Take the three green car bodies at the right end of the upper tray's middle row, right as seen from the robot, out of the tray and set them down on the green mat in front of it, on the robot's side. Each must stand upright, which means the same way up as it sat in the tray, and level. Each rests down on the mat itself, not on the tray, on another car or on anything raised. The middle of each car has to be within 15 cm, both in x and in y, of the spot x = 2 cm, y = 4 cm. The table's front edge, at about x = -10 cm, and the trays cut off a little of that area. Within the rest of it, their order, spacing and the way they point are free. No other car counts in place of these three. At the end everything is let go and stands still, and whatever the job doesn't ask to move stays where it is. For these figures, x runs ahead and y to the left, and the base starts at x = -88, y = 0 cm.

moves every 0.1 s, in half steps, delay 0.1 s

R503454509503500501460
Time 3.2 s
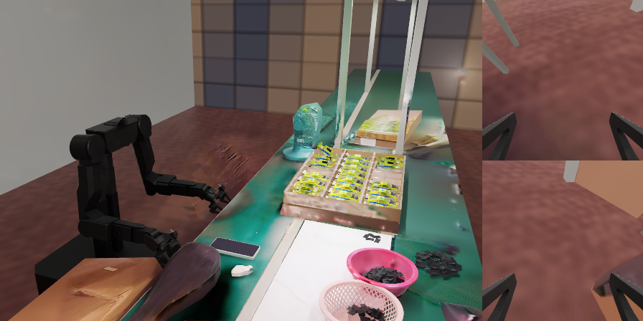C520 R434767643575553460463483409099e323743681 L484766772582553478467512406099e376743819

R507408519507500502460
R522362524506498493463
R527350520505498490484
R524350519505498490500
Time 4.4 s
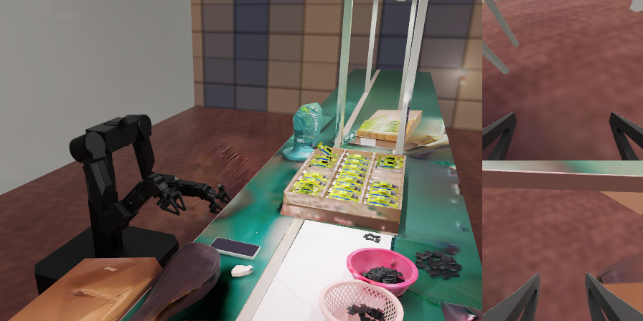C520 R440706656572564473464500407048e351731669 L484766772582553478467512406099e376743819

R515378499485498512500e533152196
R514374491491504516500e552154293
R521370499495504517500e558184381
R527364488495508515500e551230441
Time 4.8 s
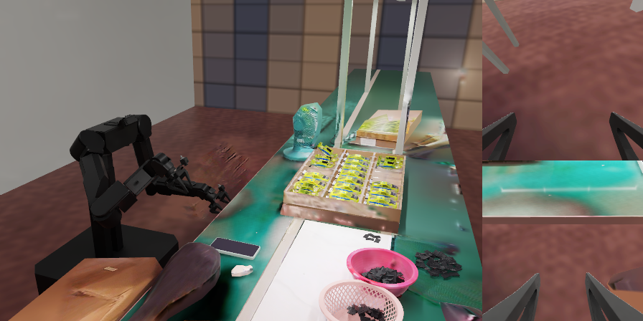C520 R446685662572567480469505405048e361691633 L484766772582553478467512407099e376743819

R537358478492510507500e539292484
R545384490496506506500
R548402497499504509500
R536442506500502506500e525426521
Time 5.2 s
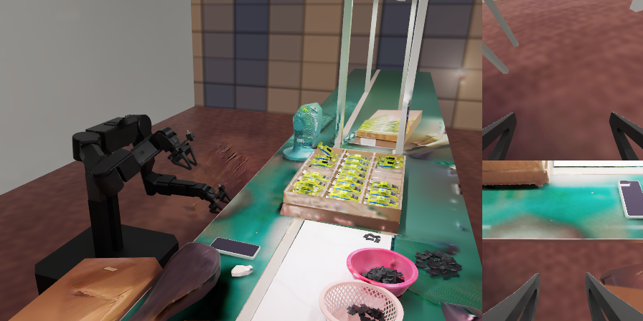C520 R452660660567571477466501406048e368652627 L484766772582553478467512407099e376743819

R520466501
R504508500
R503518501
R503514503
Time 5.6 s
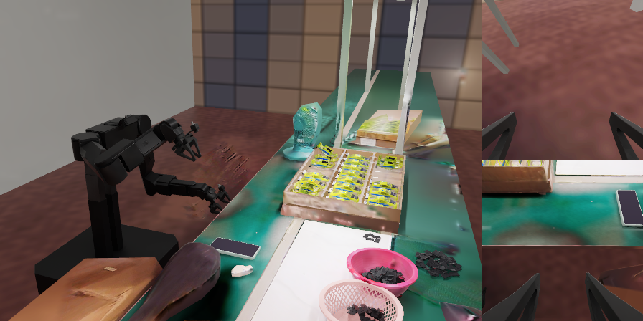C520 R456652661567570475466500406048e370643629 L484766772582553478467512406099e376743819

R503512503
R501510504
R502506506
R501502504
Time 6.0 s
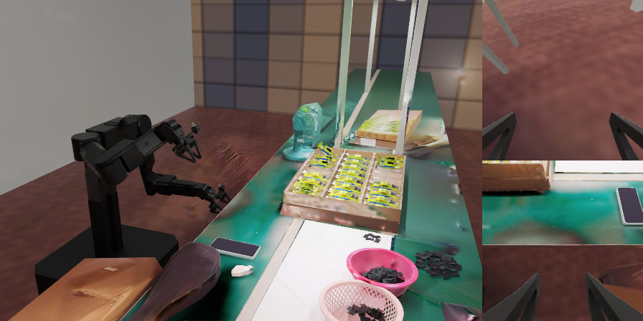C520 R456653661566571475465500406048e371644629 L484766772582553478467512406099e376743819

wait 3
B505501500
B510503500
B514505500
B518506500
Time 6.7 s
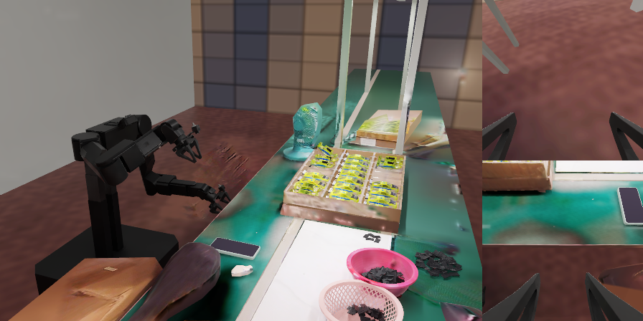C520 R457653661566571476466500406048e372644630 L484766772582553478467512406099e377743819

B520507500
B520507500
B520507500
B520507500
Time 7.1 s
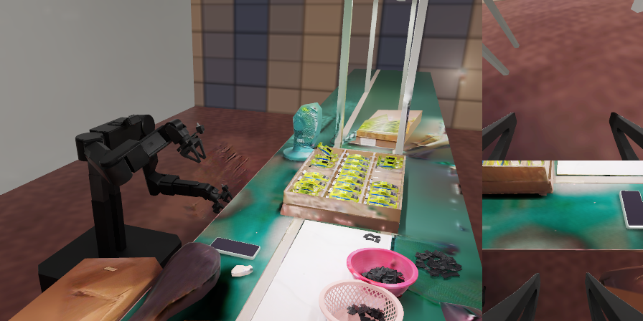C520 R461653661566571476466500406048e376644629 L489766772582553478467512406099e381743819

B520507500
B520507500
B520507500
B520507500
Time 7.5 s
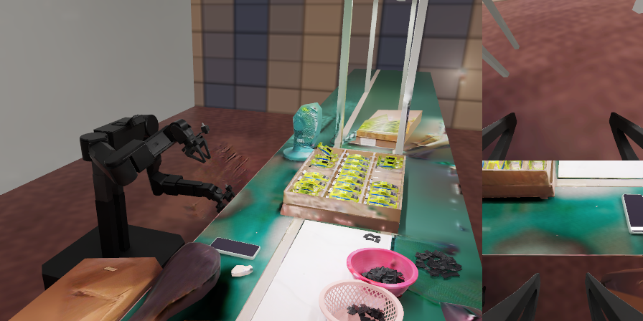C520 R466653661566571476466500406048e381644629 L494766771582553478467512406099e386743819

B520507500
B520507500
B520507500
B520507500
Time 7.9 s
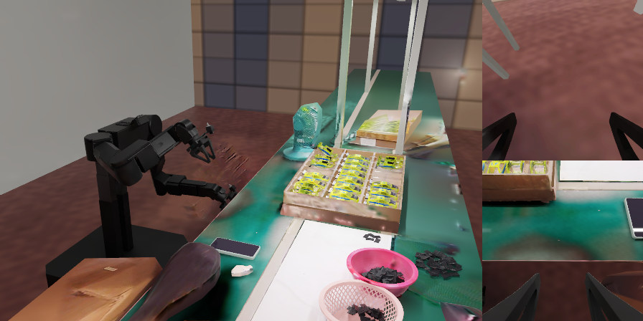C520 R471653660566571476466500406048e386644629 L499766771582553478467512406099e391743819

B520507500
B520507500
B520507500
B520507500
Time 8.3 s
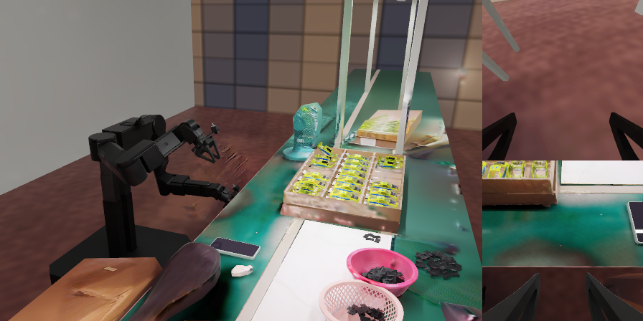C520 R476653660566571476466500406048e391644629 L504766771582553478467512406099e396743819

B520507500
B520507500
B520507499
B520507500
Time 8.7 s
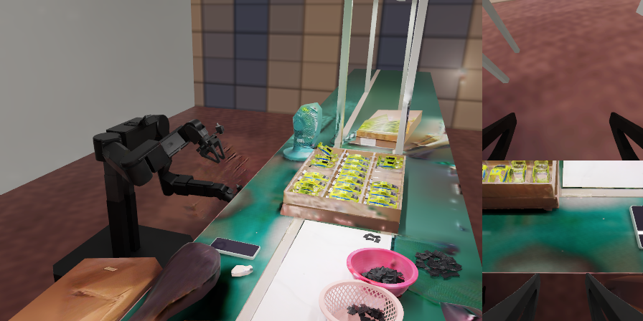C520 R481653660566571476466500406048e396644629 L509766771582553478467512406099e401743819

B520507500
B520507500
B520507500
B520507500
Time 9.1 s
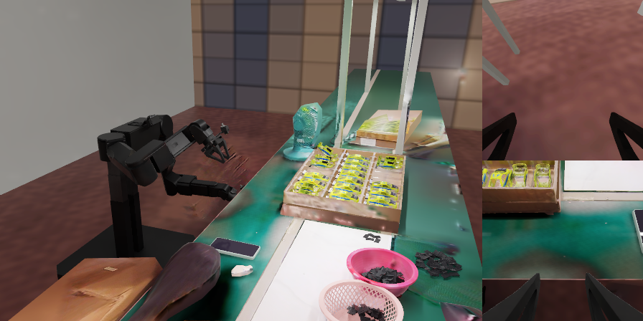C520 R486653660566571476466500406048e401644629 L514766771582553478467512406099e406743818

B520507500
B520507500
B520507500
B520507500
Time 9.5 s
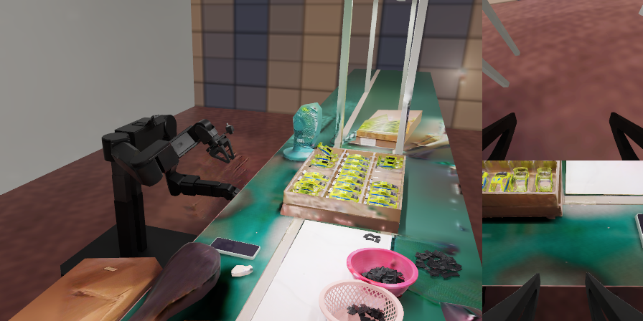C520 R491653660566571476466500406048e406644629 L519766771582553478467512406099e411743818

B520507500
B520507500
B520507500
B520507500
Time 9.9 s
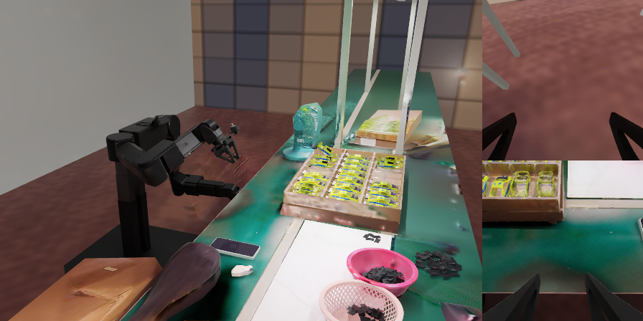C520 R496653660566571476466500406048e411644628 L524766771582553478467512406099e416743818

B520507500
B520507500
B520507500
B520507500
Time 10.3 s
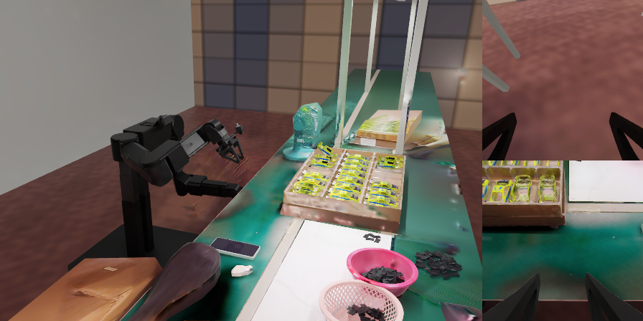C520 R501653660566571476466500406048e416644628 L529766770582553478467512406099e421743818

B520507500
B520507500
B520507500
B519507500
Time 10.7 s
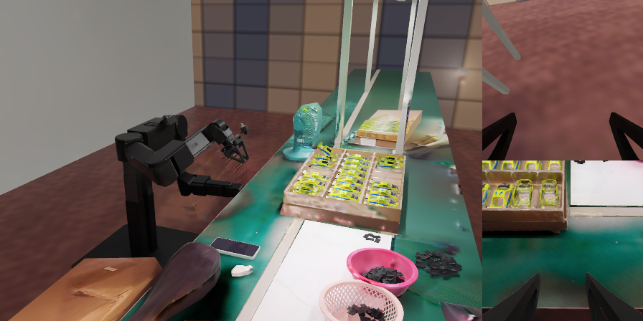C520 R506653659566571476466500406048e421644628 L534766770582553478467512406099e426743818

B519507500
B520507500
B520507500
B520507500
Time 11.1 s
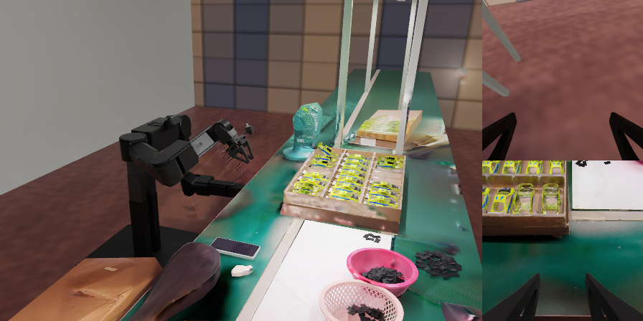C520 R511653659566571476466500406048e426644628 L539766770582553478467512406099e431743818

B520507500
B520507500
B520507500
B520507500
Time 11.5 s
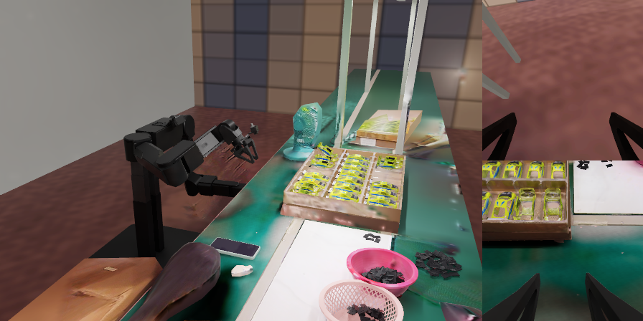C520 R516653659566571476466500406048e431644628 L544766770582553478467512406099e436743818

B520507500
B520507500
B520507500
B520507500
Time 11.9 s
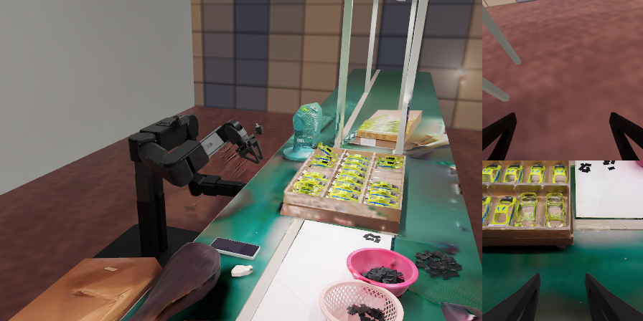C520 R521653659566571476466500406048e436644628 L549766770582553478467512406099e441743817

B520507500
B520507500
B520507500
B520507500
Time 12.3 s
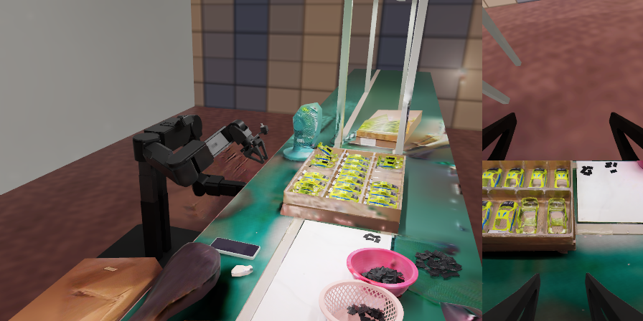C520 R526653659566571476466500406048e441644628 L554766770582553478467512406099e446743817

B520507500
B520507500
B520507500
B520507500
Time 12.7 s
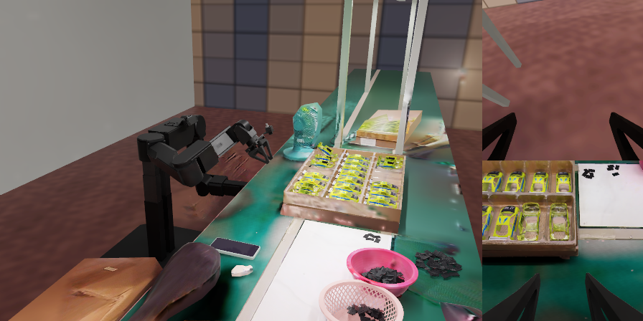C520 R531653659566571476466500406048e446644627 L559766770582553478467512406099e451743817

B520507500
B520508500
B520508500
B520507500
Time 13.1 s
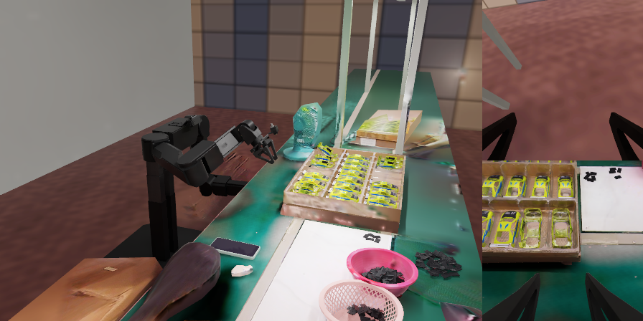C520 R536653659566571476466500406048e451644627 L564766769582553478467512406099e456743817

B520507500
B520507500
B520507500
B520507500
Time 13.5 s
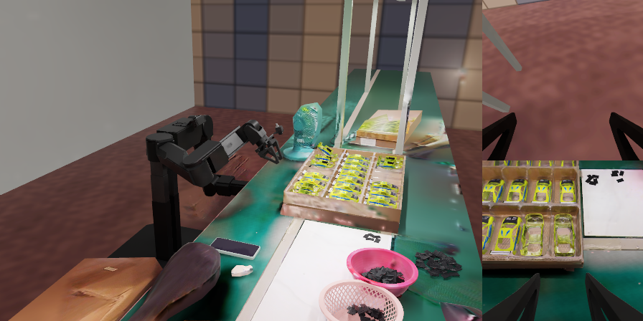C520 R541653659566571476466500406048e456644627 L569766769582553478467512406099e461743817

B520507500
B520507500
B520507500
B520507500
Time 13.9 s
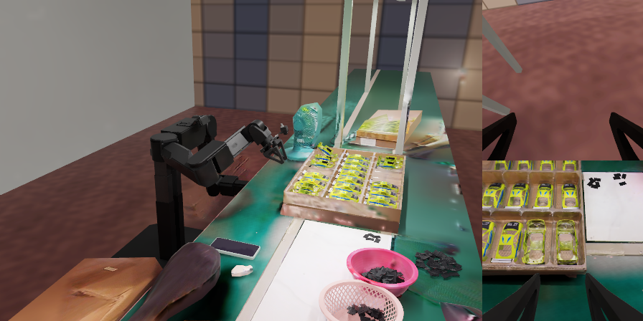C520 R546653658566571476466500406048e461644627 L573766769582553478467512406099e466743817

B520507500
B520507500
B520507500
B520507500
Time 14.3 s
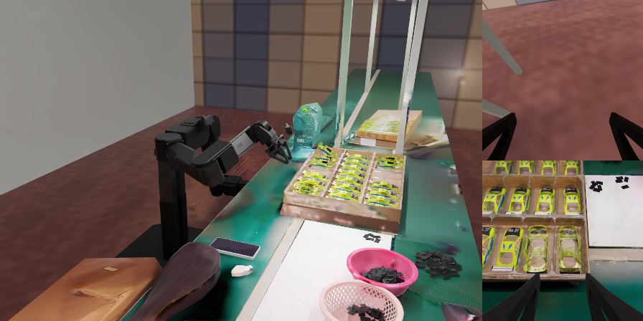C520 R551653658566571476466500406048e466644627 L578766769582553478467512406099e471743817

B520507500
B520507500
B520507500
B520507500
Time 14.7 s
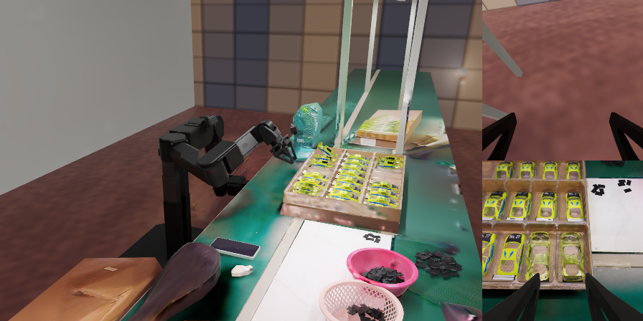C520 R556653658566571476466500406048e471644627 L583766769582553478467512406099e476743817

B520507500
B520507500
B520507500
B520507500
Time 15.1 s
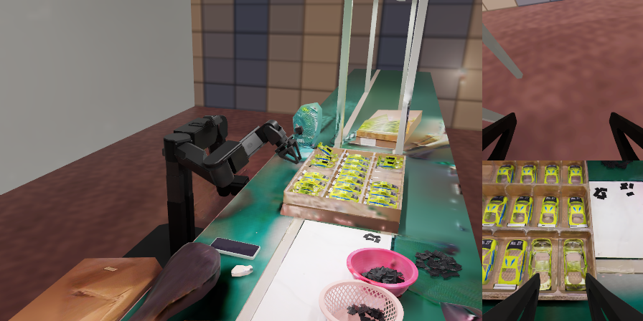C520 R561653658566571476466500406048e476644627 L588766769582553478467512406099e481743816

B519507500
B519507500
B519507500
B520507500
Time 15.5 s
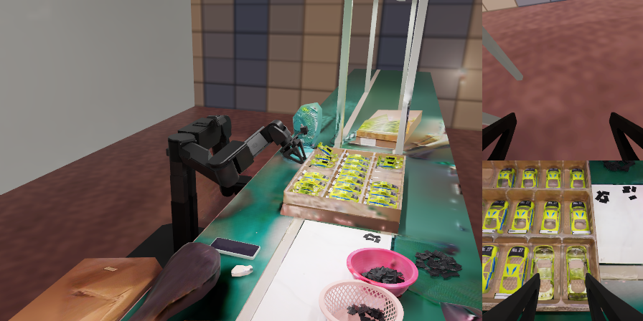C520 R565653658566571476466500406048e480644626 L593766769582553478467512406099e486743816

B520507500
B520507500
B520507500
B520507500
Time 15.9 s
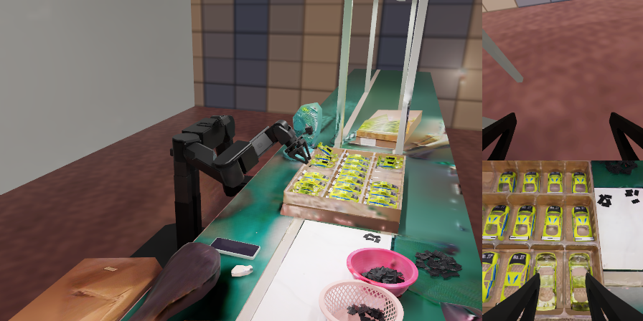C520 R570653658566571476466500406048e485644626 L598766769582553478467512406099e491743816

B520507500
B520507500
B520507500
B520507500
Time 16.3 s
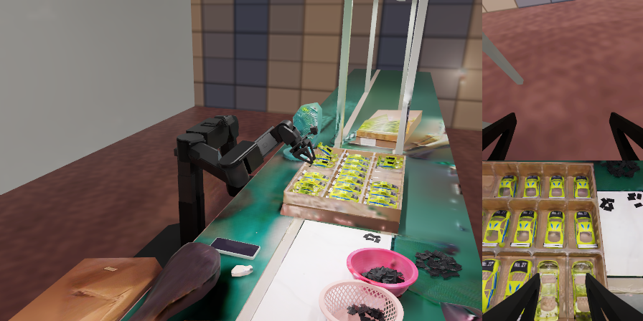C520 R575653658566571476466500406048e490644626 L603766768582553478467512406099e495743816

B520507500
B520507500
B515506500
B511504500
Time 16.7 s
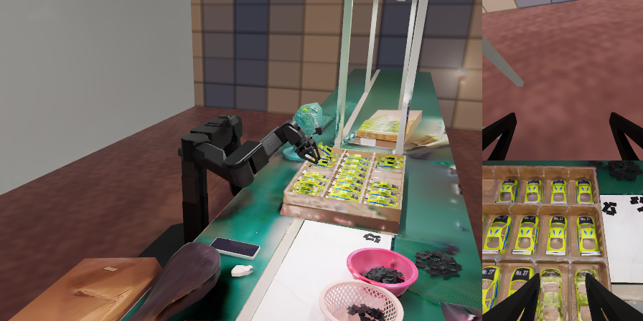C520 R580653657566571476466500406048e495644626 L608766768582553478467512406099e500743816

B506503500
hold
hold
hold
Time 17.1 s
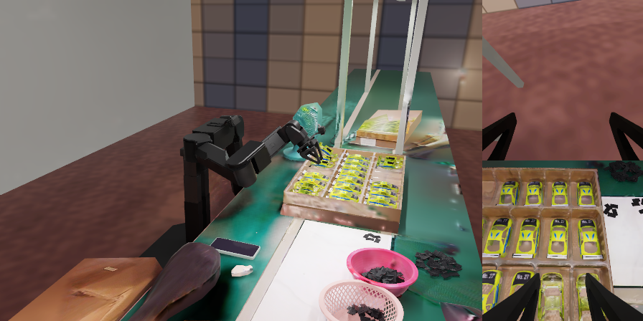C520 R582653658566571476466500406048e497644626 L610766768582553478467512406099e502743816

R514518480505498513500
R528534460509498524500
R528528454510506520500
R528530455511506519500e505476507
R533536458511500524500e509468512
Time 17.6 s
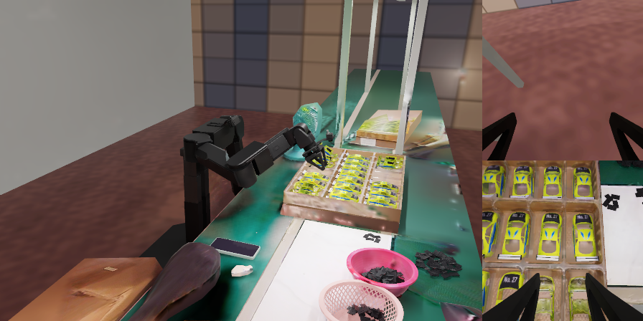C520 R586660652555581481467500406048e498644626 L610766768582553478467512406099e502743816

R530516448502504518500
R531512450506506517500
R532524458508502521500
R533528456508504521500e527466526
